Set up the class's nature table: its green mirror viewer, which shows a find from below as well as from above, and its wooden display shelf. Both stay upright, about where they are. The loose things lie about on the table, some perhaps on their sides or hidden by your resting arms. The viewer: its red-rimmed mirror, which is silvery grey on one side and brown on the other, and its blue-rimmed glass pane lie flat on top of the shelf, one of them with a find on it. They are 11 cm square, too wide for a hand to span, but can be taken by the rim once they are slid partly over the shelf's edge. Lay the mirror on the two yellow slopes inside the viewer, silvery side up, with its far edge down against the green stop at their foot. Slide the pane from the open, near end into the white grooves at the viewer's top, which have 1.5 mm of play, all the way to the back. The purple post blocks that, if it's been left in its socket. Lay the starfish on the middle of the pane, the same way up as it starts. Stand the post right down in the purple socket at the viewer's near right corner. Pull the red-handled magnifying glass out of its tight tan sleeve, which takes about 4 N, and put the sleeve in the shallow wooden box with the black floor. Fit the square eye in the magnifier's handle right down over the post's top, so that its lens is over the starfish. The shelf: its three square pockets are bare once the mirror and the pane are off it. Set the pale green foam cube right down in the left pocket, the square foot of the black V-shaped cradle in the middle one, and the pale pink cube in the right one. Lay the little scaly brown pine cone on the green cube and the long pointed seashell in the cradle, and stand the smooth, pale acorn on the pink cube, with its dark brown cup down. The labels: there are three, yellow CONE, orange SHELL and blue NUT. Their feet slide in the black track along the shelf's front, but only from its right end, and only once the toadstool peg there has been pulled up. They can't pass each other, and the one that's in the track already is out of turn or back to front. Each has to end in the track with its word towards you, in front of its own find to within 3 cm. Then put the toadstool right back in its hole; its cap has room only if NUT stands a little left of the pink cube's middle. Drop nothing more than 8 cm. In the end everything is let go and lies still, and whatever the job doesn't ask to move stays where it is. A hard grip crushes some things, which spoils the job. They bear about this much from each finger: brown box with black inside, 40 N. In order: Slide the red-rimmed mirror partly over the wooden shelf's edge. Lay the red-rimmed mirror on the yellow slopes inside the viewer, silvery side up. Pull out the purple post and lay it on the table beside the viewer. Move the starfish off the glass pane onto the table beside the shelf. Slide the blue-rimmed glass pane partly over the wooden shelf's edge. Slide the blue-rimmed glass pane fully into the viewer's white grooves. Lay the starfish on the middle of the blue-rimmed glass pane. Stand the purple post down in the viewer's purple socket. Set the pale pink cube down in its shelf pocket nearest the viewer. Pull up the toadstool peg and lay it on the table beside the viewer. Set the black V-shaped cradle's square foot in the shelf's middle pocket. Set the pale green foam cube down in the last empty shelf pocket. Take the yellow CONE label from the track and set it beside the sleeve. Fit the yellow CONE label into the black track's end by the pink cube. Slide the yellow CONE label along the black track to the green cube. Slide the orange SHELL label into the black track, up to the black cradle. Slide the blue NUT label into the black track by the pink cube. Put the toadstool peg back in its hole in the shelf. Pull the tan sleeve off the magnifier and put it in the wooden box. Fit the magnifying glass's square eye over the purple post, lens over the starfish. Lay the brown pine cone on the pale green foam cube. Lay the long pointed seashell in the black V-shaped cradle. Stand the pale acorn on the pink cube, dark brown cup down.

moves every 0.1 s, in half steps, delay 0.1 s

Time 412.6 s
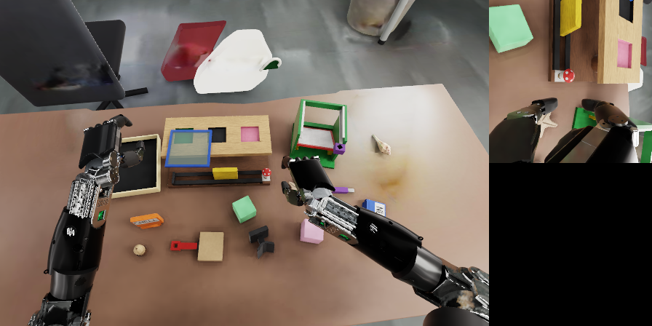C562 R522641316466575556495439579030e593623249 L432623332512564576459433562039e414639235

R366482497542486503500 L402486405508492468500
R366484495544486503500e400554521 L402486405510490469500
R366494495538488501500e389554514 L402488405510490469500
R366502497530492500500 L404490405508490467500
R367506503526496494500 L414490416508492470500
